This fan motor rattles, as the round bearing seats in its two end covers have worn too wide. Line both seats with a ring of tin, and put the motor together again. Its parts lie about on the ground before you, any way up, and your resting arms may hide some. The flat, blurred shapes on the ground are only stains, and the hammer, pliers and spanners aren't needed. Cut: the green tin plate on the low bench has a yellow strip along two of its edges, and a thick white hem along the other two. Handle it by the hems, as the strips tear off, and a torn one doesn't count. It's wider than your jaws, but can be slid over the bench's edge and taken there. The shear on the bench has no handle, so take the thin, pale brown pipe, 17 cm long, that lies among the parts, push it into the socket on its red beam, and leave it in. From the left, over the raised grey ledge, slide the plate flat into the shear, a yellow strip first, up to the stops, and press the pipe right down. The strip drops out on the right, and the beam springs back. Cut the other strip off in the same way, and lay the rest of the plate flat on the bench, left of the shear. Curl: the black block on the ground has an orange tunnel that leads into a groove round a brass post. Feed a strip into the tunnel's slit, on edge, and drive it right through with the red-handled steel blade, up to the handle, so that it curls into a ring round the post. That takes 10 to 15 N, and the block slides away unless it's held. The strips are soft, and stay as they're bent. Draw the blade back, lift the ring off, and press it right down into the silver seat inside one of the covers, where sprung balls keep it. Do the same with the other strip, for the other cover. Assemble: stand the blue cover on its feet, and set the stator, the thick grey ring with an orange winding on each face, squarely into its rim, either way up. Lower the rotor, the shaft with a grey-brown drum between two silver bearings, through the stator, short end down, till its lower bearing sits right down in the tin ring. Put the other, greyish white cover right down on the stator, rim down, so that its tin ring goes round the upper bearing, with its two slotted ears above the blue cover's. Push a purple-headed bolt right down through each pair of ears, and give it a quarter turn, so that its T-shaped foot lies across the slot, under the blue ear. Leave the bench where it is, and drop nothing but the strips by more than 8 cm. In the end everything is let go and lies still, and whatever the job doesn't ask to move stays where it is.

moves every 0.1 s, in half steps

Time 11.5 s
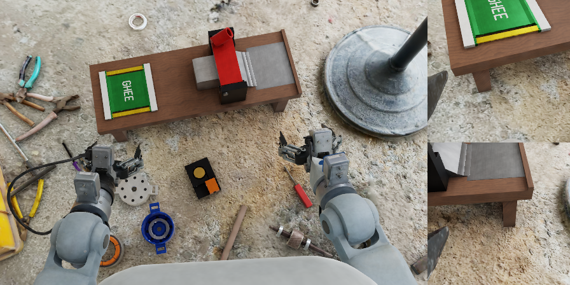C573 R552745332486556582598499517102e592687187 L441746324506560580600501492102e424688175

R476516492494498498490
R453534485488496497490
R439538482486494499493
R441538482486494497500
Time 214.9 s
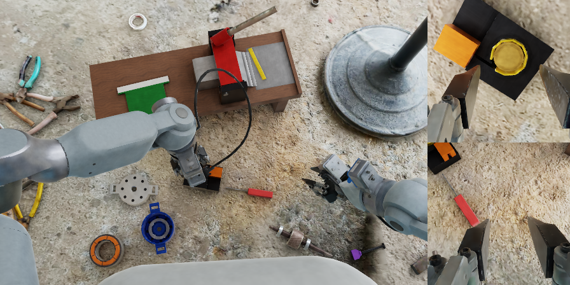C573 R558756304457581540567499574035e641634231 L488785314508599492407505465051e413662283

L510492497517530517500
L508492497517532515500
L506496494509518509500
L504498494
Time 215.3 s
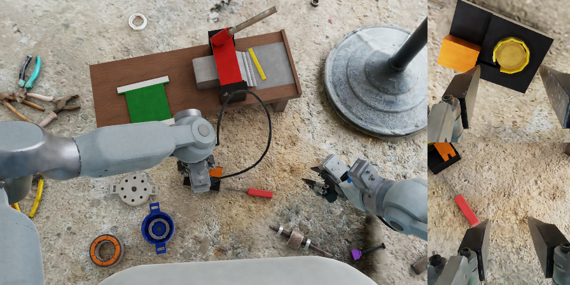C573 R558756304457581540567499574035e641634231 L489784313499600500402499480051e417661286

hold
hold
hold
L500510502
L500522502
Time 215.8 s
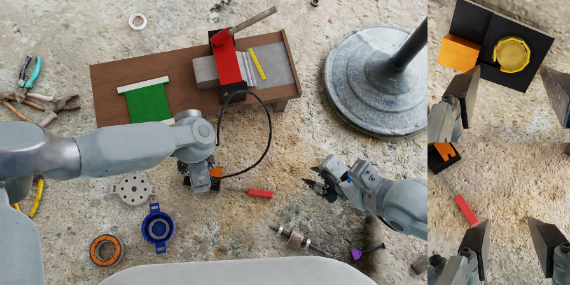C573 R558756304457581540567499574035e641634231 L489785314499600501402499480051e417661286

L498526500
L496516498
L498512500
L500514500
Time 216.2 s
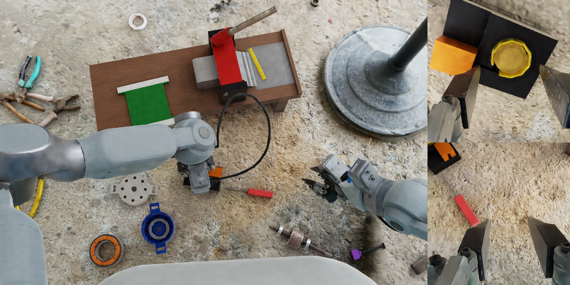C573 R558756304457581540567499574035e641634231 L489788314499600501402499480051e419662286

L498516498
L498516498
L498516498
L500512498
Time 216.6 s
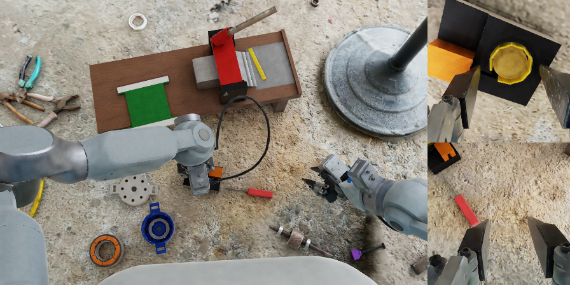C573 R558756304457581540567499574035e641634231 L488791313498600501402499480051e419664285

L500506498
hold
L500502500498500498476
L500502500498500498476
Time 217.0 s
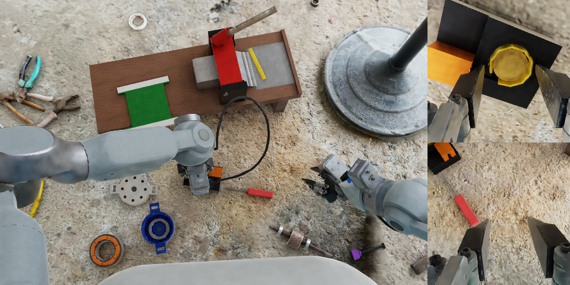C573 R558756304457581540567499574035e641634231 L488792313499600500402499481040e420664285

L500502500500500500483
L500500500500500500492
L500500500500500500492
L500502500500500500492
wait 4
L500492500
L500484500
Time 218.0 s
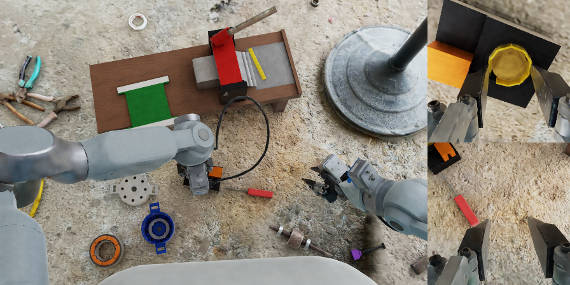C573 R558756304457581540567499574035e641634231 L488791313499600500402499481036e419663285

L496458494500502500490
L493436487500506500490
L490420475500514498490
L485412463500518496490
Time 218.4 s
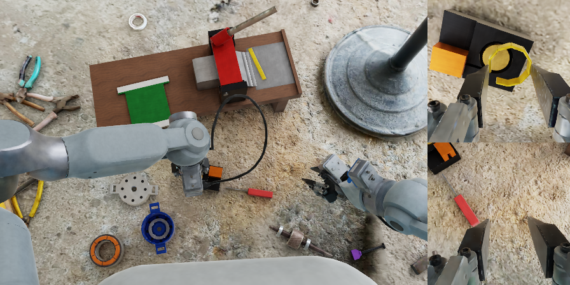C573 R558756304457581540567499574035e641634231 L485779310498600500401498487036e412657285

L474434450500520498490
L470456442500520498490
L476474448498516498490
L474486450498514500490
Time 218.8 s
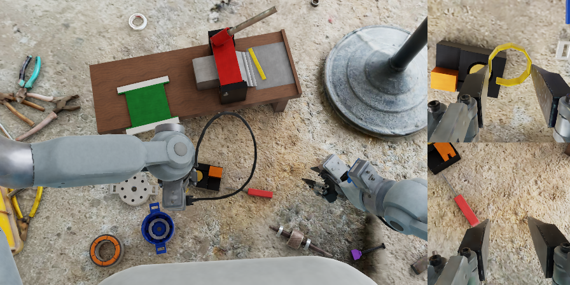C573 R558756304457581540567499574035e641634231 L478771300499600501400499499036e401651282

L468494446500514500490e460496471
L466498437498514498490e458498467
L467502433496514498490
L466504437498514500490
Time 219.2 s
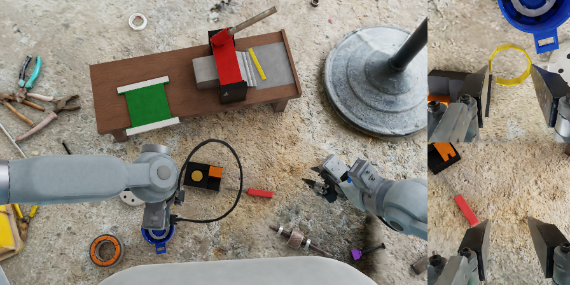C573 R558756304457581540567499574035e641634231 L471771289499600501400499509036e394649277

L468506442498514500490
L485504461498508498490
L488510471498506500490
L490516475500508500490
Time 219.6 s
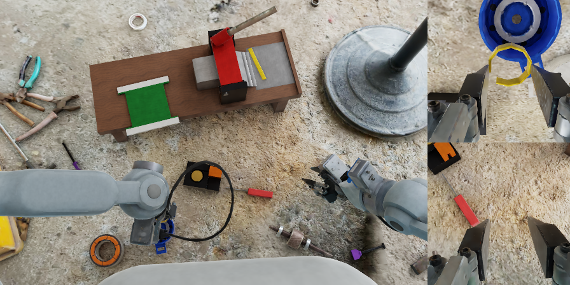C573 R558756304457581540567499574035e641634231 L467773282499600501401499516036e391649274

L486518473498506500490
L488514477498504500490
L491512483500504500490
L493510483
